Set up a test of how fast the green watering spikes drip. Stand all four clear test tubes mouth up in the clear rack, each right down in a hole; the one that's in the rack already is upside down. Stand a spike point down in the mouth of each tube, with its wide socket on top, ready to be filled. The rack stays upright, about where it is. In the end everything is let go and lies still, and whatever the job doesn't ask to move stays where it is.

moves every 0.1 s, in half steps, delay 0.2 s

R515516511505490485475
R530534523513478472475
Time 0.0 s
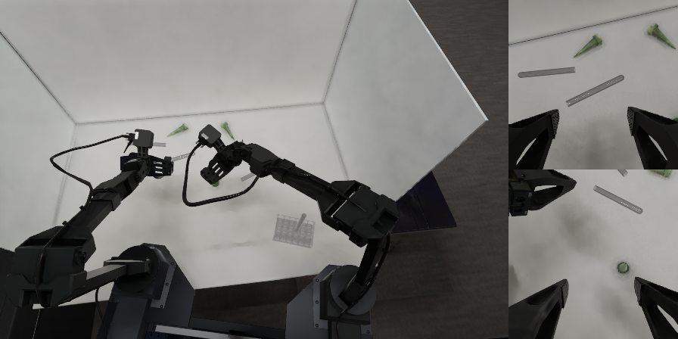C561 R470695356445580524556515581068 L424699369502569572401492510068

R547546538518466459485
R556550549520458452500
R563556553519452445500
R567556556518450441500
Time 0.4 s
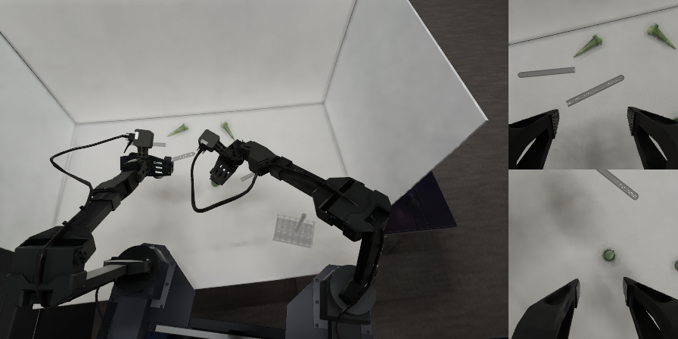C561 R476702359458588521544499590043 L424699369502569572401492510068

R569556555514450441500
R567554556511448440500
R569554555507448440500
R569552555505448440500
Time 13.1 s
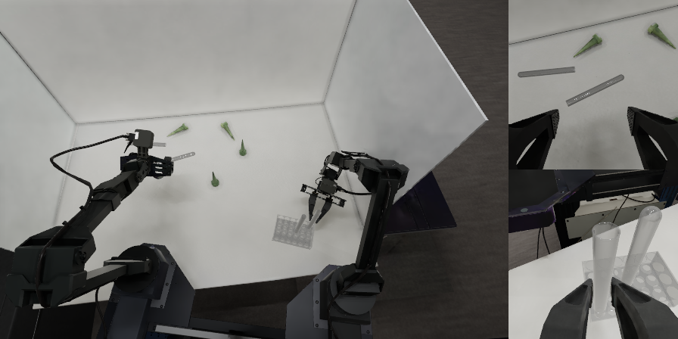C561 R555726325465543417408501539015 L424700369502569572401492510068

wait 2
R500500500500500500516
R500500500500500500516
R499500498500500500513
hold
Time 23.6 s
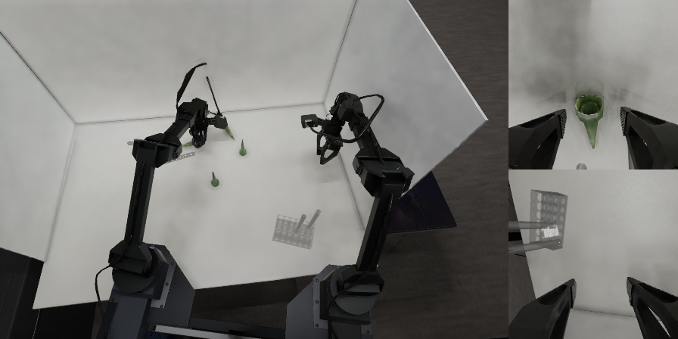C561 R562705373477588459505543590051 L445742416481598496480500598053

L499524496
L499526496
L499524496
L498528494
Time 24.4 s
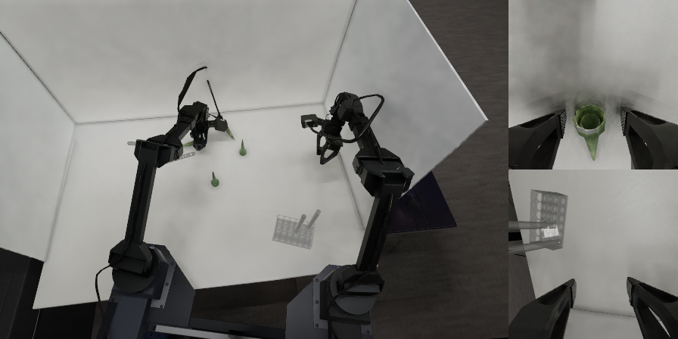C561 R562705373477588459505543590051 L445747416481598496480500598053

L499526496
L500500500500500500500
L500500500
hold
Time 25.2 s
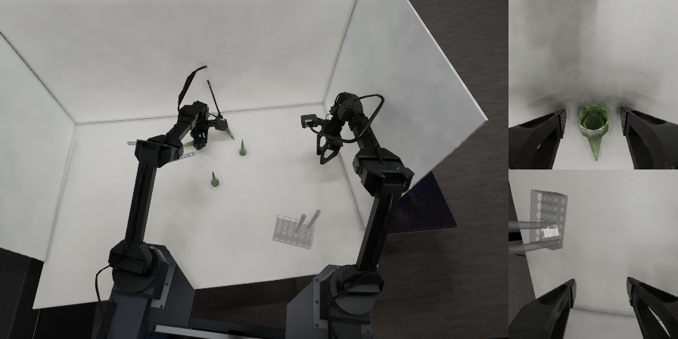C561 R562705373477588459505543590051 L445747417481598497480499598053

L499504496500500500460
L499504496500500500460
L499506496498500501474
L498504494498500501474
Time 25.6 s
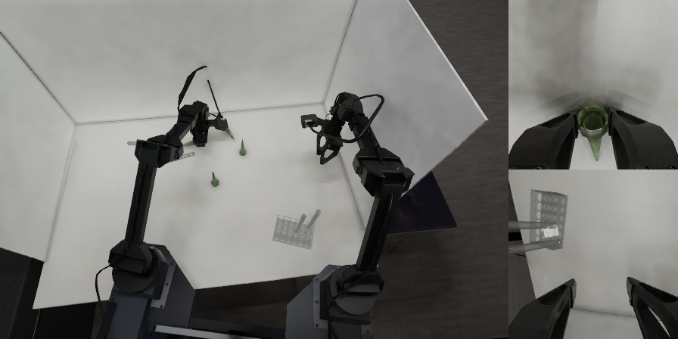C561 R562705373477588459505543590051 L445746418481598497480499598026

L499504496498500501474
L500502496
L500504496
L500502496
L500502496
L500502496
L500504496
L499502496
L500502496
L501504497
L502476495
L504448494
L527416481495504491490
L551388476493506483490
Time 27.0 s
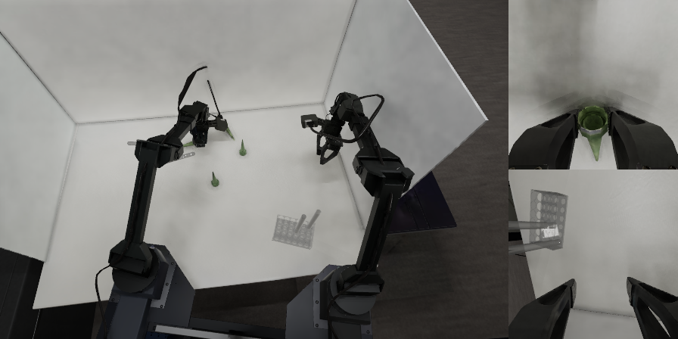C561 R562705373477588459505543590051 L444746416480598495480501598026

L585380454489510472490
L608382436485514467490
L625388424484518463490
L627396418483520462490
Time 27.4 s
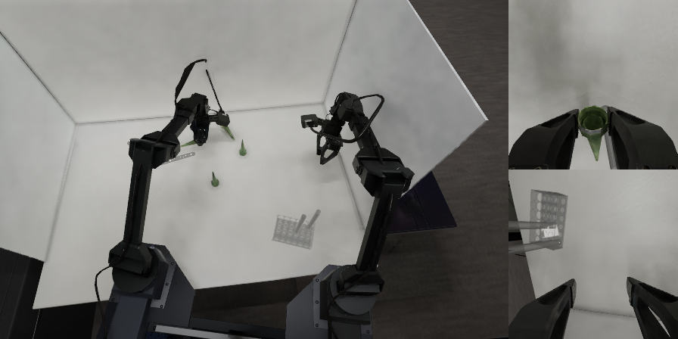C561 R562705373477588459505543590051 L452733409490599487482511598026

L626404415484522459490
L627406412484522459490
L627406412486522458490
L628408410487524456490
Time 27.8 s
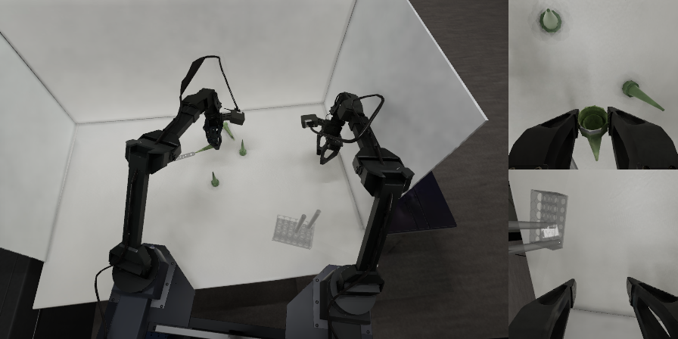C561 R562705373477588459505543590051 L472718394509596474496527596026

L626410406489524455490
L626412406489524455490
L626412404491524454490
L625412402492524452490
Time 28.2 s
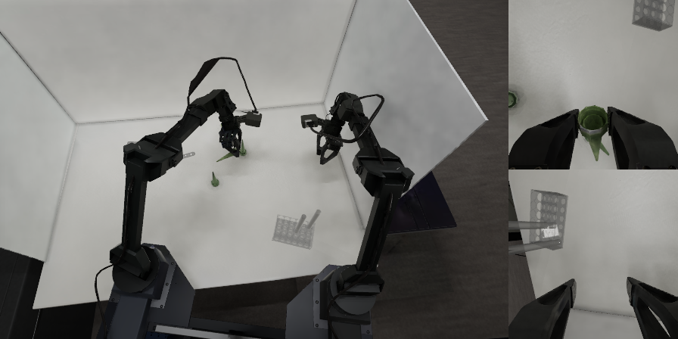C561 R562705373477588459505543590051 L493706378528588462515535592026

L624412400494524451490
L624414400495524448490
L624414400497522448490
L624414398497522448490
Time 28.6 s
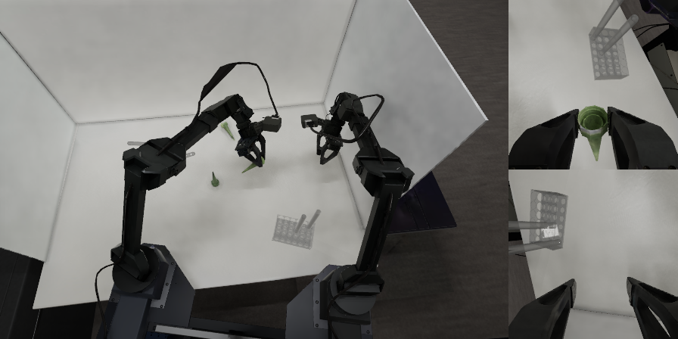C561 R562705373477588459505543590051 L513694361543576451536535586026

L625416398498520445490
L622418395497520443490
L619424398499516442490
L617430397500514444490
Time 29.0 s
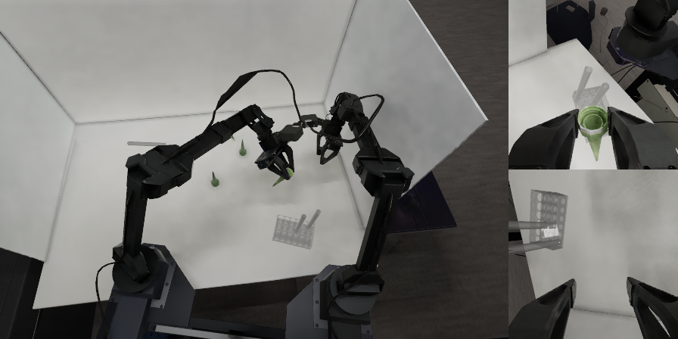C561 R562705373477588459505543590051 L531685347555561444553526581026

L600458410500510451490
L585482422499506458490
L555518453498502473490
L529546480498500488490
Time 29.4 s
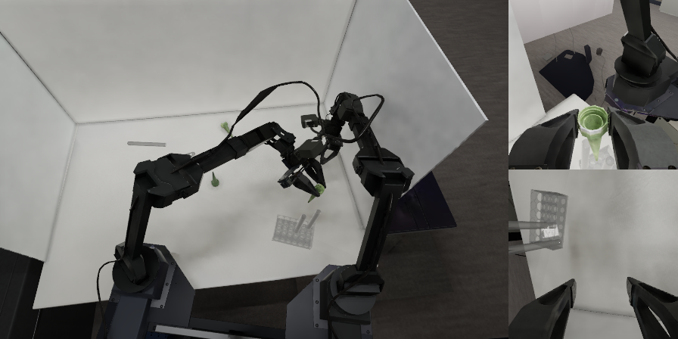C561 R562705373477588459505543590051 L552676328567540438567505574026

L512536493
L506516500
L506502500
L506502500
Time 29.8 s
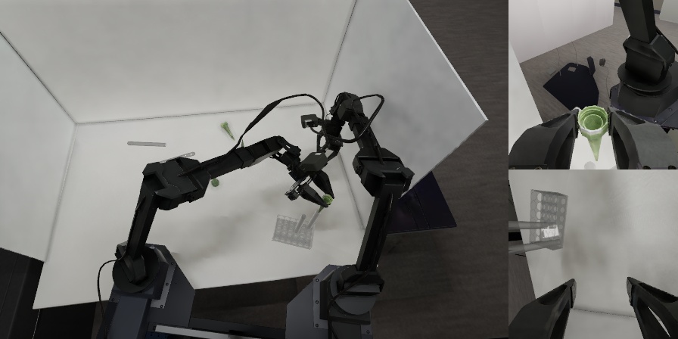C561 R562705373477588459505543590051 L557681323569535437567500574026

L506500500
L504498500
L504496500
hold
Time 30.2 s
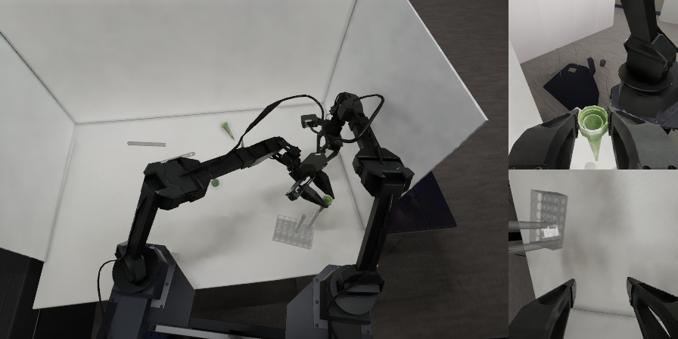C561 R562705373477588459505543590051 L557681323570534437567500574026

hold
L502496499
L502496499
L502496499
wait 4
L499502503
L496506506
L495512510
L499514509
L499514509
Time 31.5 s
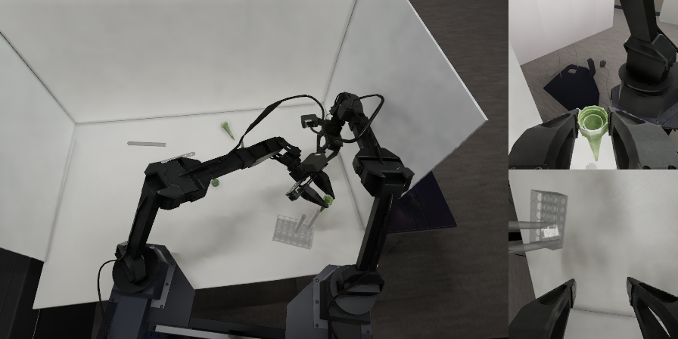C561 R562705373477588459505543590051 L557681323570533437567499574026

L499510509
L499506509
L497502510
L497502510
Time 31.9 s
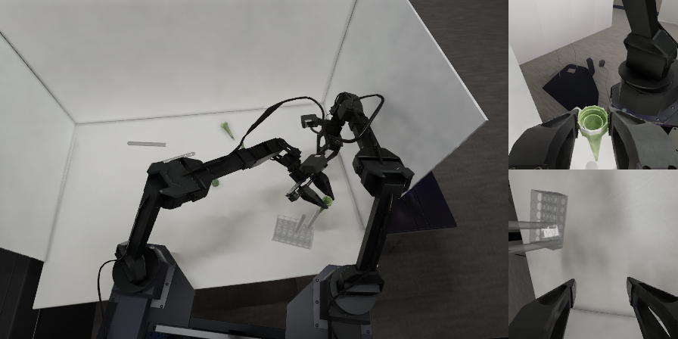C561 R562705373477588459505543590051 L558683323569533436568500573026

L497502510
L497504508
L498504507
L498502505
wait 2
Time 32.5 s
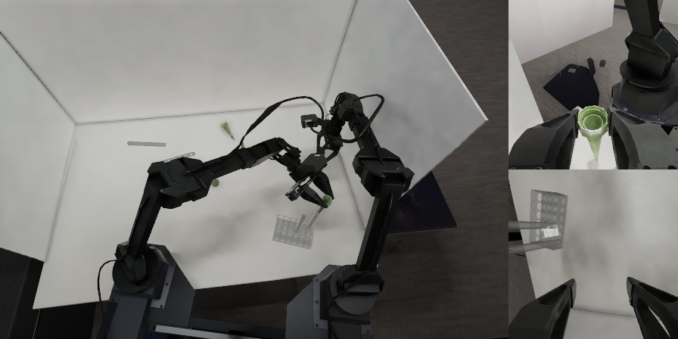C561 R562705373477588459505543590051 L557683324570533437567500574026

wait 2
L501504502
L500510504
L500514506
L501516504
L502516499
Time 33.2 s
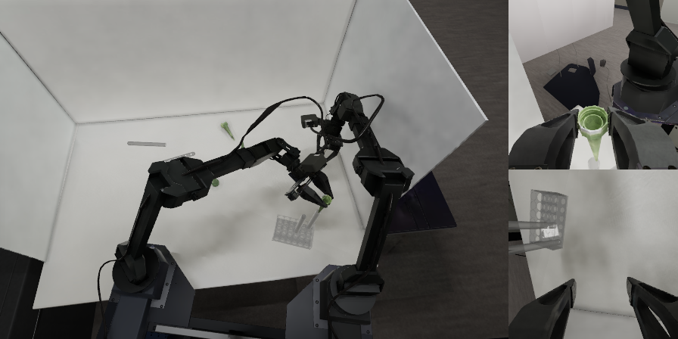C561 R562705373477588459505543590051 L557684325570533437567500574026

L501512502
L500516500
L500518500
L499514498
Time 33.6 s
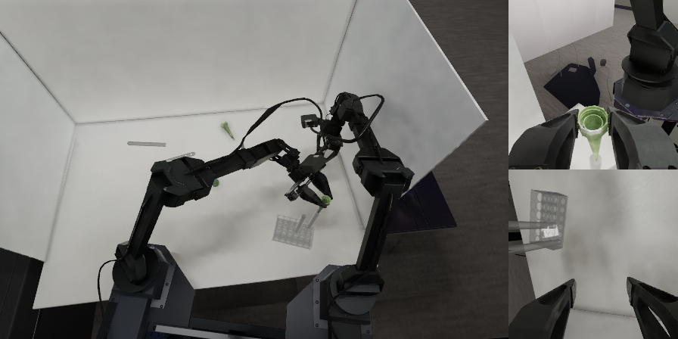C561 R562705373477588459505543590051 L558686325570533437567499574026

L499518496
L499520496
L499520496
L498524494
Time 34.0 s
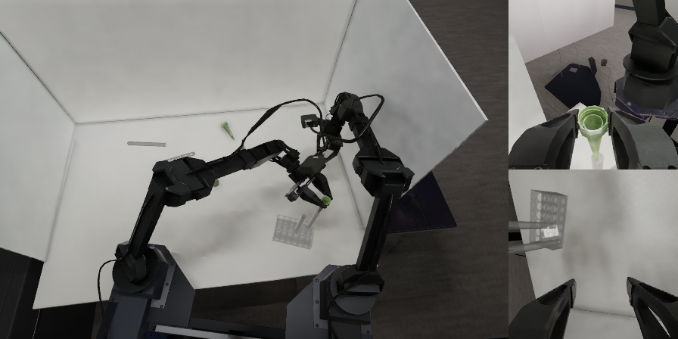C561 R562705373477588459505543590051 L558688326570533437567498574026

L496524495
L495524493
L496524495
L495528493
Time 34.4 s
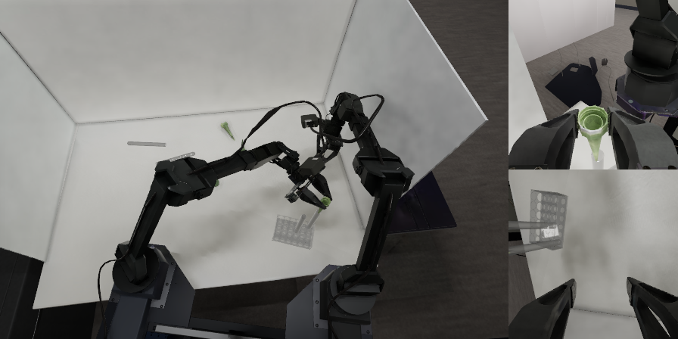C561 R562705373477588459505543590051 L558690326570533437567498574026

L495524493
L496518495
L496514495
L495512493
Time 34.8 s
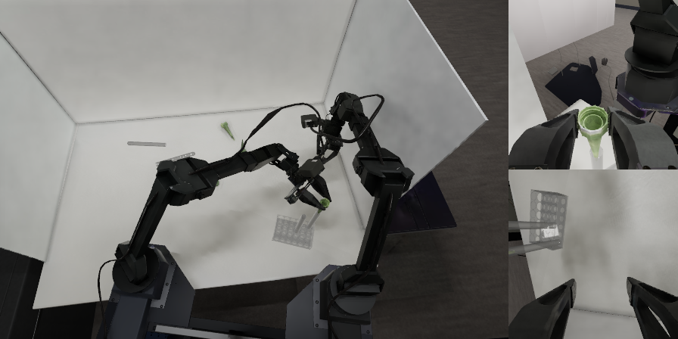C561 R562705373477588459505543590051 L558692326570533437567498574026

L496510495
L496510495
L497508493
L499504496
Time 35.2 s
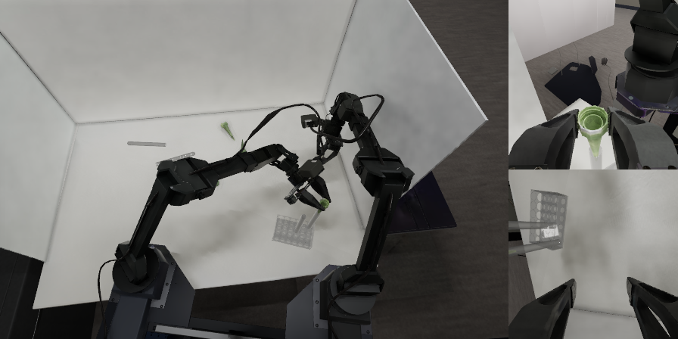C561 R562705373477588459505543590051 L558693326570533437567499574026

hold
hold
hold
hold
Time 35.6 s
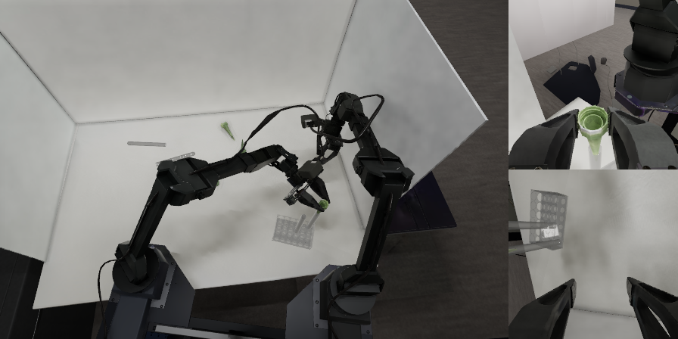C561 R562705373477588459505543590051 L558694325570533437567500574026

L500500500500502500517
L500500500500502500517
L500500500500502500514
L501496502
L501496502
L501496504
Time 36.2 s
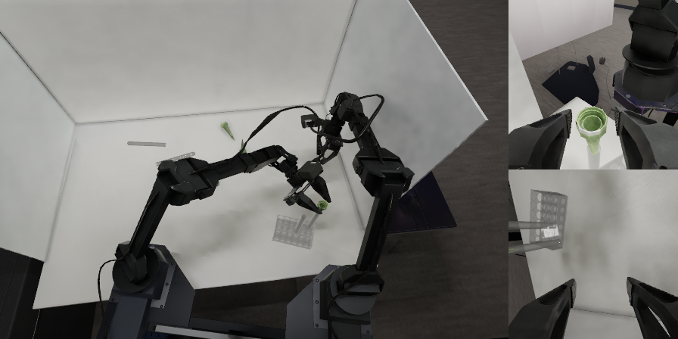C561 R562705373477588459505543590051 L557694325569533436568500574041

L503496503
L490478513
L476460522
L467444532
L465428537
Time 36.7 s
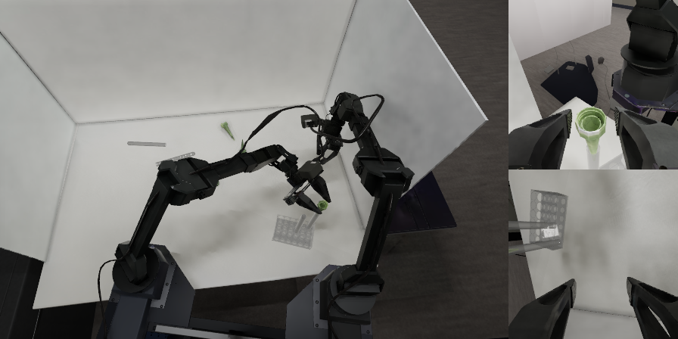C561 R562705373477588459505543590051 L556694325568534435569501573041

L467430530493492503500
L466442524479486512500
L467466515463478525500
L468486506448472533500
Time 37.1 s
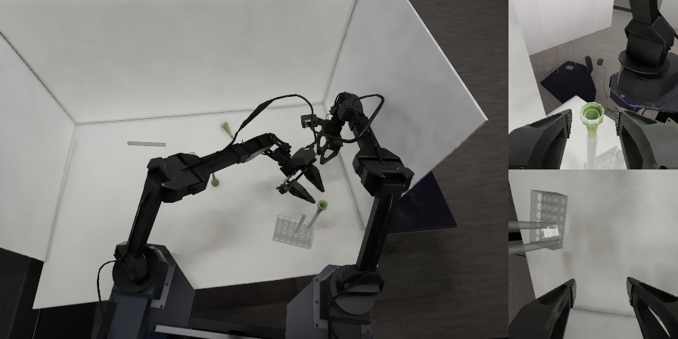C561 R562705373477588459505543590051 L551686331569533436566506575041

L470500501442468538500
L473510498438468539500
L474512495435468538500
L475516497434468539500
